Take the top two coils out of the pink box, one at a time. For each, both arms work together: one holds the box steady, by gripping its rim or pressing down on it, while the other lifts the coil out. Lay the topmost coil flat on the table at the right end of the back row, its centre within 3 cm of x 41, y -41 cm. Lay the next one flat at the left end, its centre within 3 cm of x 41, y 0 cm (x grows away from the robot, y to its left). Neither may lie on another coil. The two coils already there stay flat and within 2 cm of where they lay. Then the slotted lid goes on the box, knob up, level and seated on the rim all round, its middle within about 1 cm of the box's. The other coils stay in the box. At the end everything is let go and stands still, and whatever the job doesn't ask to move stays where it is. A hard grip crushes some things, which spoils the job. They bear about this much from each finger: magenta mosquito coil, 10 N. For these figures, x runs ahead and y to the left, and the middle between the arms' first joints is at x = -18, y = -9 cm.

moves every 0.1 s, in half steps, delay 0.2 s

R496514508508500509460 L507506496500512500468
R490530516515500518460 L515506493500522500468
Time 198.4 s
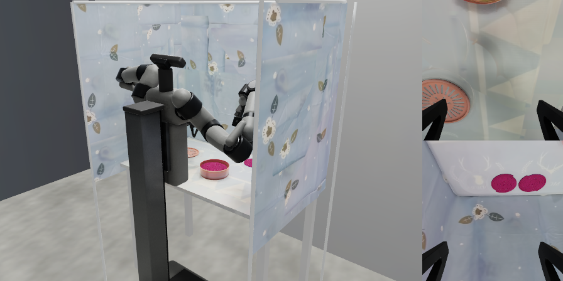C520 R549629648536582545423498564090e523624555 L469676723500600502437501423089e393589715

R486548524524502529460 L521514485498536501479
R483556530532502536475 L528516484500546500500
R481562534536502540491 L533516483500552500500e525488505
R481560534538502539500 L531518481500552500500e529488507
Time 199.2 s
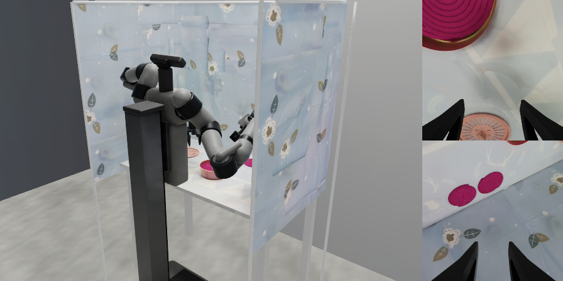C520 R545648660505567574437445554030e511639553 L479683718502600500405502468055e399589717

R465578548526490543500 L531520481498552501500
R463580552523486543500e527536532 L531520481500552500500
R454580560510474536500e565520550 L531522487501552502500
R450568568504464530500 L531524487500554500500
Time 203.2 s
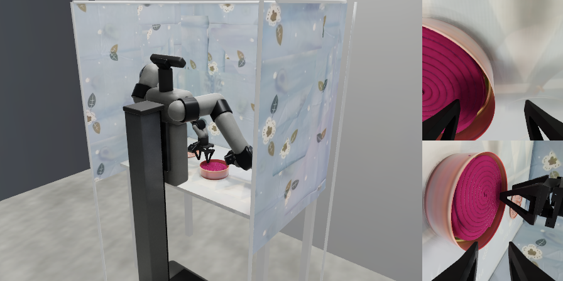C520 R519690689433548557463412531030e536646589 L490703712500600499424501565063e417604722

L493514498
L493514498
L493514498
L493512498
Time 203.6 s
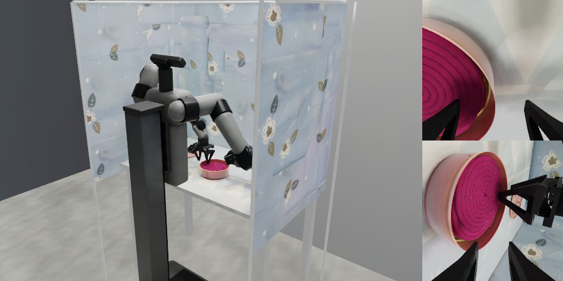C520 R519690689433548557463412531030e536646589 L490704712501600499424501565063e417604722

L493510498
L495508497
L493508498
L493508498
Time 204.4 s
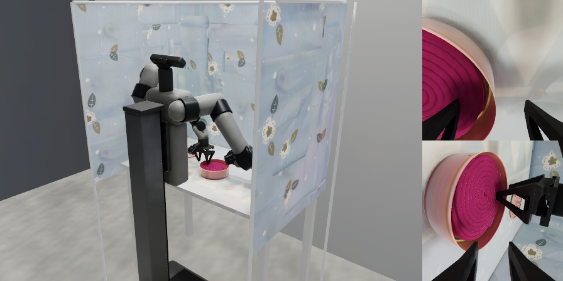C520 R519690689433548557463412531030e536646589 L490705712501600499424501565063e418605722

L498496501
L498494501
L497492500
L497494500
L497496500500500500460
L497496500500500500460
L497496500500500500460
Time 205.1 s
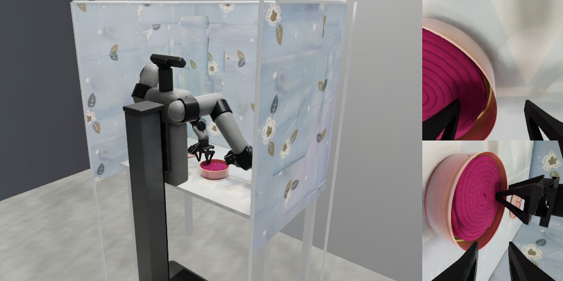C520 R519690689433548557463412531030e536646589 L490705712501600499424501565057e418605722

L496496501500500500479
L495498504
hold
hold
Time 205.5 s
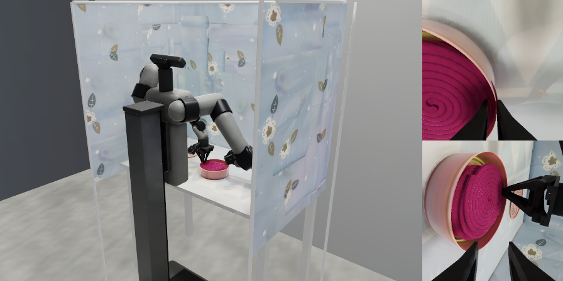C520 R519690689433548557463412531030e536646589 L490705712501600499424501564009e417605722

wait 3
L498500501
L497500503
L497504503
L499506498
L499508496
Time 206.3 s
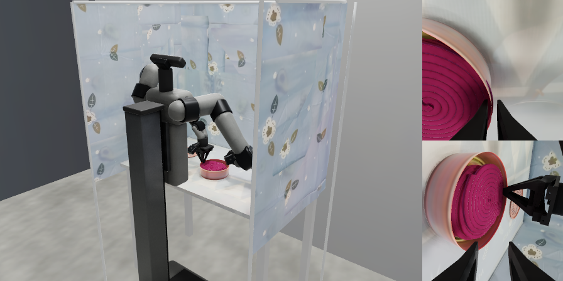C520 R519690689433548557463412531030e536646589 L489705712500600499423501564009e417604722

L500508497
L502510496
L502510496
L497510497
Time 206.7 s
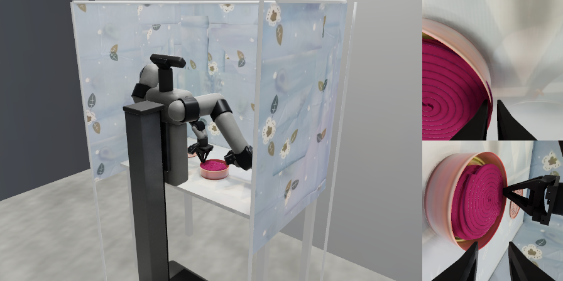C520 R519690689433548557463412531030e536646589 L489705712501600500424501564009e417604722

L497508497
L497508497
L497508497
L497508497
L497506497
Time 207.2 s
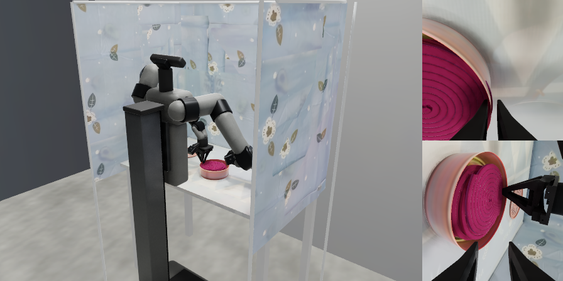C520 R519690689433548557463412531030e536646589 L489705712501600500424501565009e417605722

L497506497
L497506497
L499504498
L497504497
L499504498
L497504497
L497504497
L497502497
L497502497
L497494497498500501540
L497484497498500501540
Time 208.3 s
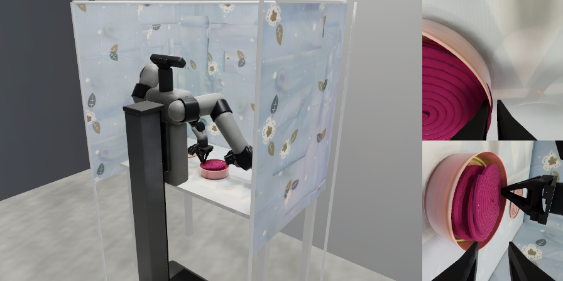C520 R519690689433548557463412531030e536646589 L489706712501600500424501565009e417605722

L502486499500500500540
L501490502500500500532
L504492499500500500520
L504492499500500500509
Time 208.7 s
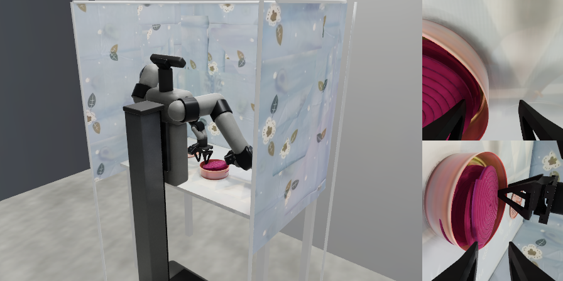C520 R519690689433548557463412531030e536646589 L488706713501600500423501564063e417604722

L505492496
L506492495
L506494498
L504496502
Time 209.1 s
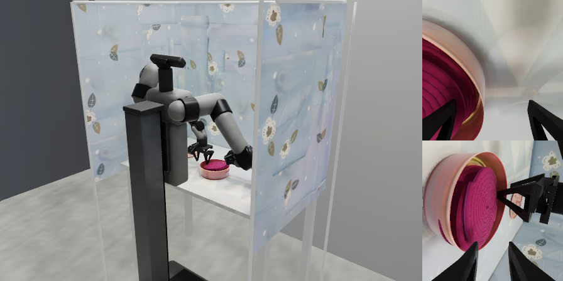C520 R519690689433548557463412531030e536646589 L488705713500600500423500564070e417604722

L504496502
L503496500
hold
L501490502500500500518
L501484502500500500518
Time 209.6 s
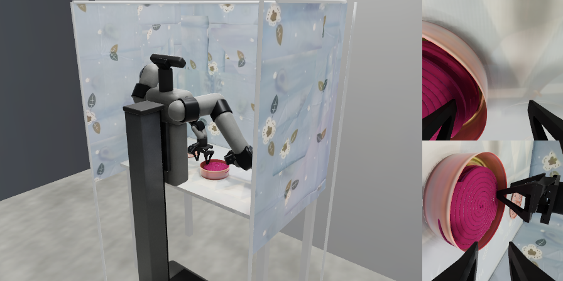C520 R519690689433548557463412531030e536646589 L488705712500600499423501564070e417604722

L504488499499502498511
L510496499
L508502501
L507504502
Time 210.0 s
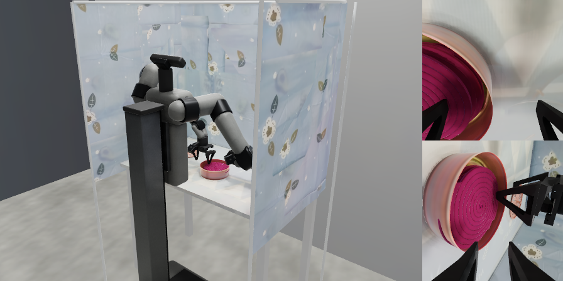C520 R519690689433548557463412531030e536646589 L489704711500600498424501565087e417603722

L505502506
L504500507
L504500505
L504500505
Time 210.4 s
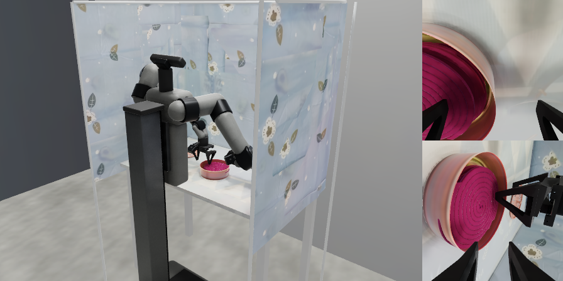C520 R519690689433548557463412531030e536646589 L490704711500600498424501565087e417604722

L504500505
L502500506
hold
hold
hold
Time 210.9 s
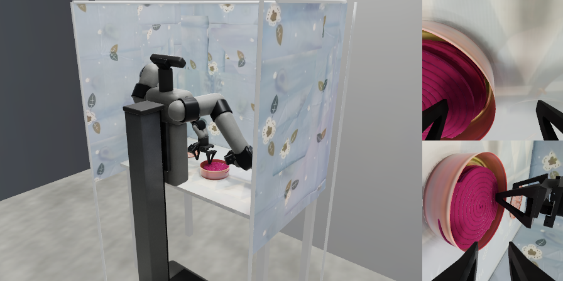C520 R519690689433548557463412531030e536646589 L490704711500600498424501565087e417604722

L500502500
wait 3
L502502499
hold
hold
L500502500
hold
L498502501
L500502500
hold
L500502500
L500502500
L500502500
L500502500
L500502500
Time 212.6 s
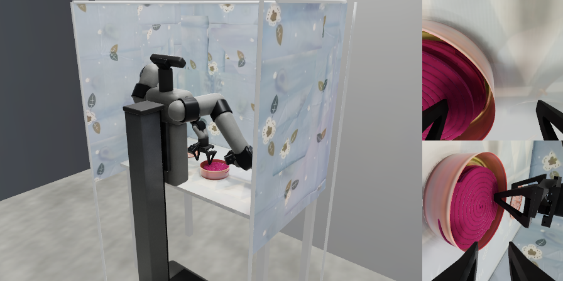C520 R519690689433548557463412531030e536646589 L490705711500600498424501565087e418604722

L500502500
hold
hold
hold
hold
hold
L500502500
hold
L500502500
L498502501
L498502501
hold
L500502500
L499504498
L500500500
hold
hold
hold
hold
hold
hold
hold
hold
hold
L500498500
L500496500
hold
hold
hold
hold
hold
L500498500
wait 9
L500500500500500500460
L500500500500500500460
L500500500500500500460
L500500500500500500460
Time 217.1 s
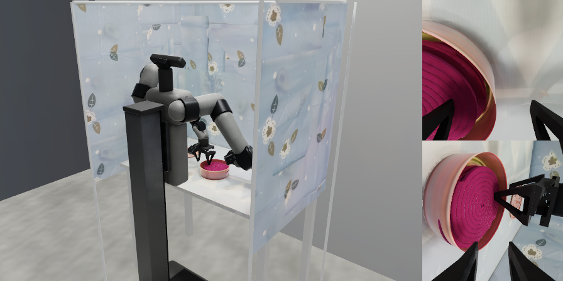C520 R519690689433548557463412531030e536646589 L490705711501600498424502565065e418605722

L501500502500500500472
L500500500500500500487
hold
hold
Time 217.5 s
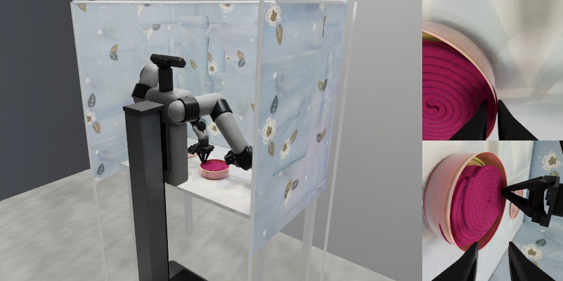C520 R519690689433548557463412531030e536646589 L490705711501600498424502565009e418605722

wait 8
L497500503
L494502505
L494506505
L494508502
L497510500
L497512503501500502500
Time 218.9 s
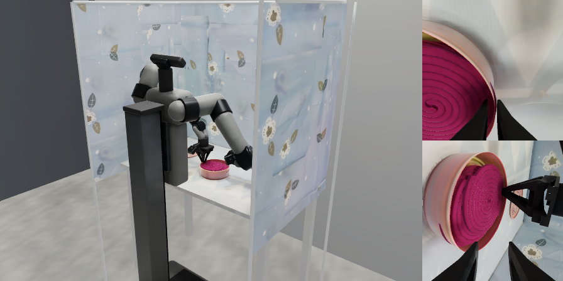C520 R519690689433548557463412531030e536646589 L490705711501600498424502565009e418605722

L496514501
L496514498
L497510497
L497508500
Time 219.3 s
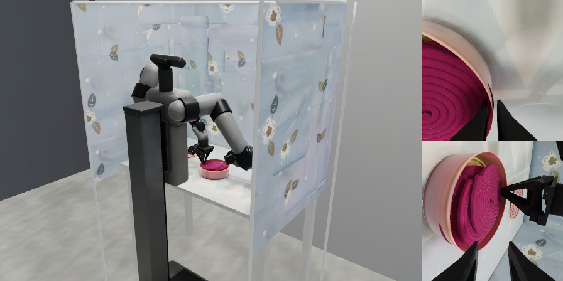C520 R519690689433548557463412531030e536646589 L490706712500600498424501565009e418605722

L498506501
L498506501
L500506500
L500504500
hold
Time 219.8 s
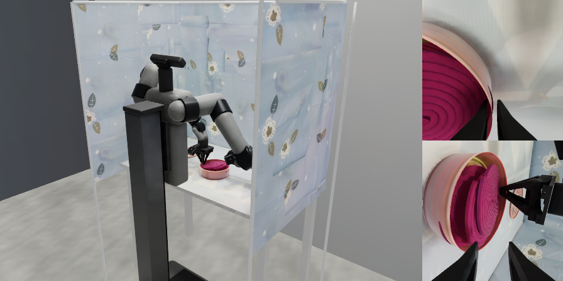C520 R519690689433548557463412531030e536646589 L489707712500600498424501565009e418606722

hold
hold
L499504498
L500506500
L499506498
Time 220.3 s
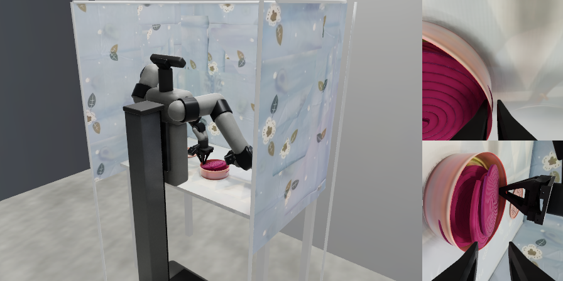C520 R519690689433548557463412531030e536646589 L490707712500600499424501565009e418606722

L499506498
hold
hold
hold
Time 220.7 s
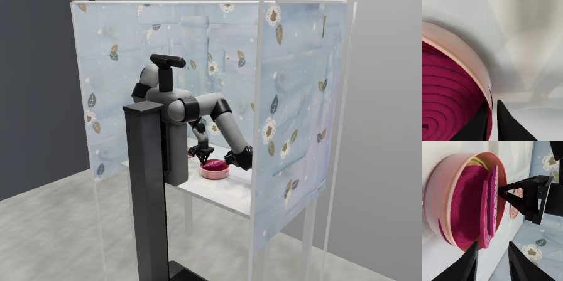C520 R519690689433548557463412531030e536646589 L490708712500600499424501565009e418607722

hold
L499502498
L499504498
L499504498
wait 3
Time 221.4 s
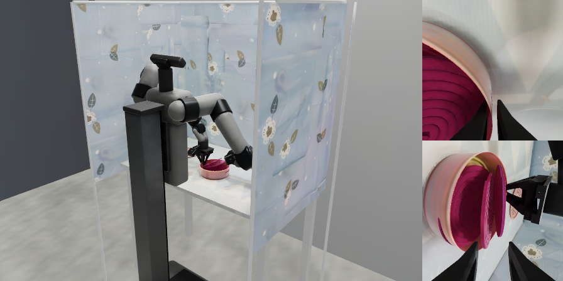C520 R519690689433548557463412531030e536646589 L490709712500600499424501565009e418607722

hold
R488492502495502497491
R477484506488502492491
R466490513489502493495
R473502517494502492500
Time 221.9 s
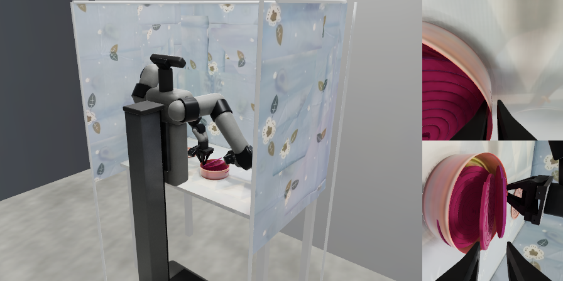C520 R517690690434550556463414534023e536646588 L490709712500600499424501565009e418607722

R471516519
R470518520
R474522525
R475526523
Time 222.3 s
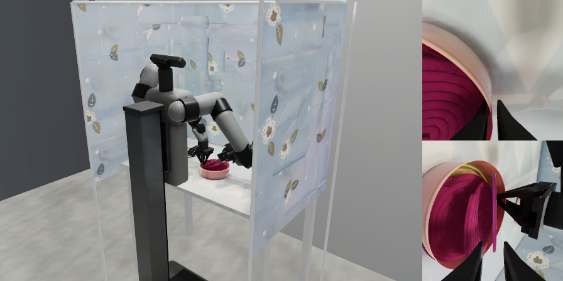C520 R511690693436555554459416537020e537645589 L490709712500600499424501565009e418607722

R476524518
R479518515
R490514506
R496508501
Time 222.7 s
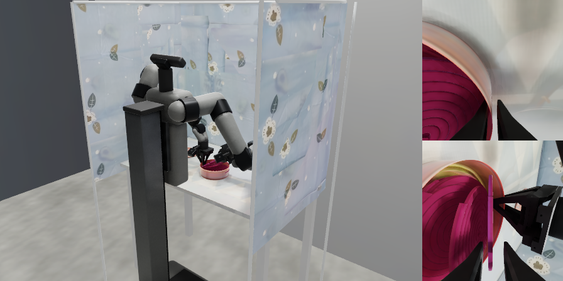C520 R507693697436555554459416536020e534649592 L490709712500600499424501565009e418607722

R499506498
R499506498
R499506498
R499506498
R499506498
hold
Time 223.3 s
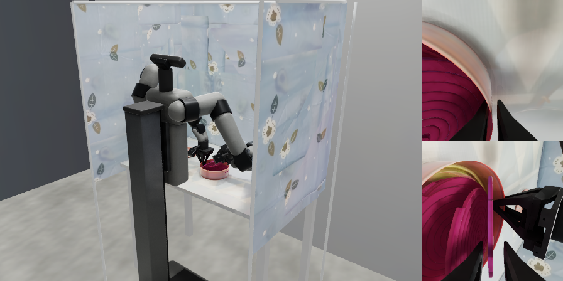C520 R506694698436555554459416537020e533650593 L490709712500600499424501565009e418607722

hold
hold
hold
R500500500498500501486 L500500500500500500491
R500500500500500500486 L500500500500500500491
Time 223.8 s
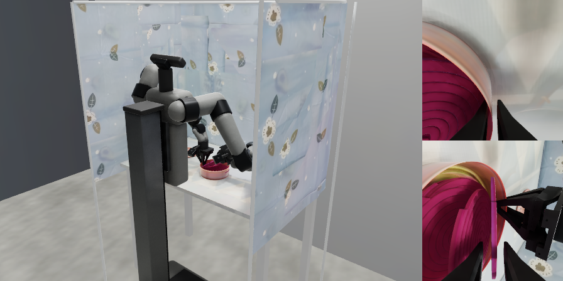C520 R506695698437555554459416537020e533650593 L490709712500600499424501565009e419607722

R501498502500500500494
R501494502
R501496502
hold
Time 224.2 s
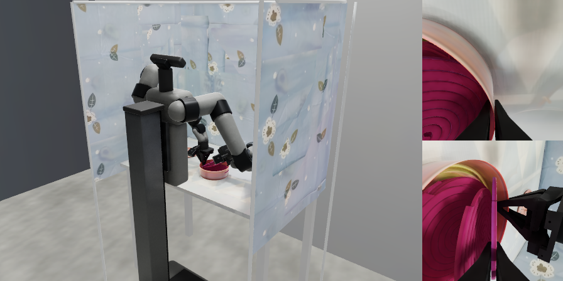C520 R506695698437555554459417538004e533650593 L490709712500600499424501565004e419607722

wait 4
R506494495
R512488490
R523472481
R533460477
R538456474
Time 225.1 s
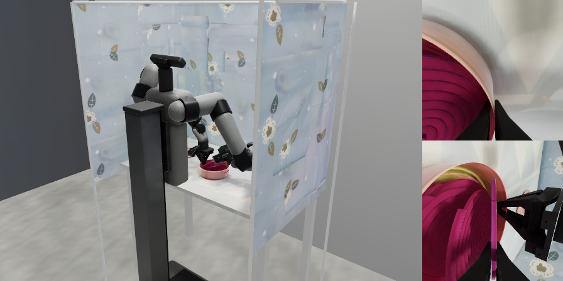C520 R507693696436554554461416538004e534648591 L490709712500600499424501565004e419607722

R535456470
R528466477
R520476483
R508488491
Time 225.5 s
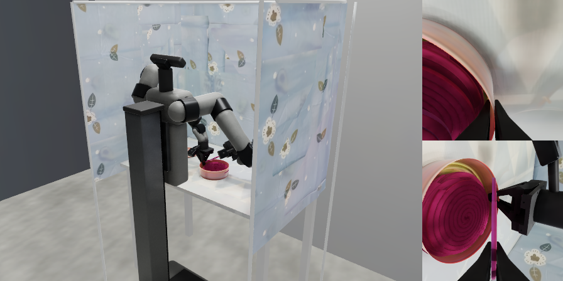C520 R513686692436555555461416538004e538642587 L490709712500600499424501565004e419607722

R505494496
hold
hold
hold
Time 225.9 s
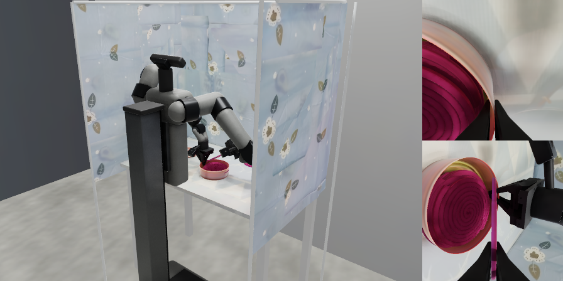C520 R515684690437555554460417538004e540639585 L490709712500600499424501565004e418606722

hold
R523498499503508500500 L500480500500500500540
R541500499503518500500 L500460500500500500540
R571504498503534500500 L500464503502500499540
R586508496503542503500 L508476509503500497537
R603512495503550503500 L505490506503498500524
R604512494504550505500 L505492506502500499512
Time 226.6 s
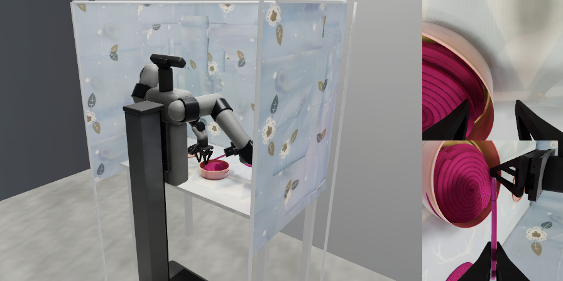C520 R526683691447554565466416542004e539638582 L489705711500600498424501565051e417605722

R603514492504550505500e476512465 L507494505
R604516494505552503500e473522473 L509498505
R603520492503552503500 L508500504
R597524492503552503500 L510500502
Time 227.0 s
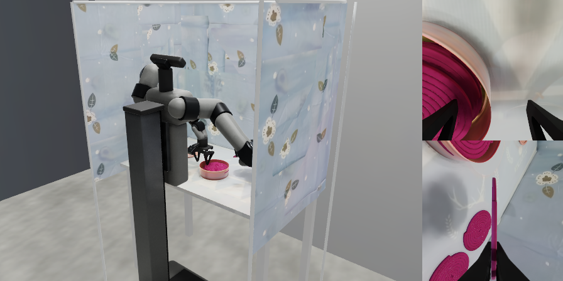C520 R549683691474551582482414548004e537637575 L488705711499600499424500565068e417604722

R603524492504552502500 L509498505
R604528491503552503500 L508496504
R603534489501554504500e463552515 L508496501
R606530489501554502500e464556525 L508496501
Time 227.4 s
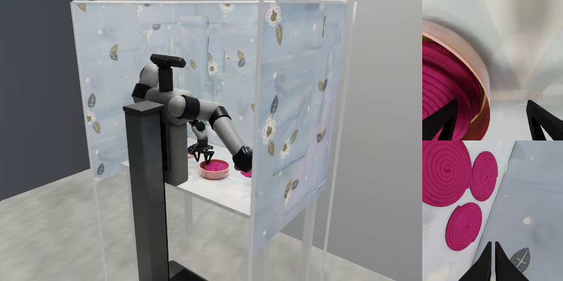C520 R570686691505548588500412548003e532642573 L489706712499600499424500565068e417605722

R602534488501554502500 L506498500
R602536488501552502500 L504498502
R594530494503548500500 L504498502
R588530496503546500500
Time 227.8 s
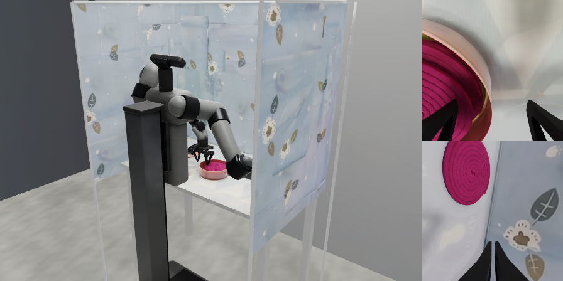C520 R593692688537547580518412544003e527651577 L489706712500600499424501565068e418605722

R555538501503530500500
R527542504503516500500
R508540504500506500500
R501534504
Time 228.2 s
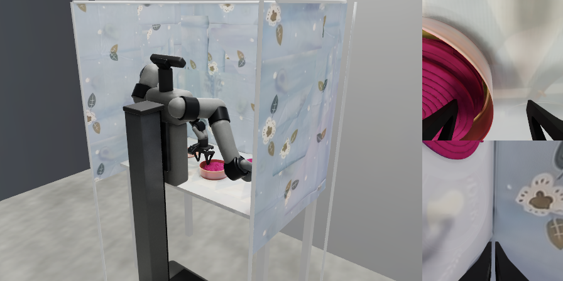C520 R608699686556547568529412537003e525656586 L489705712500600499424501565068e418605722

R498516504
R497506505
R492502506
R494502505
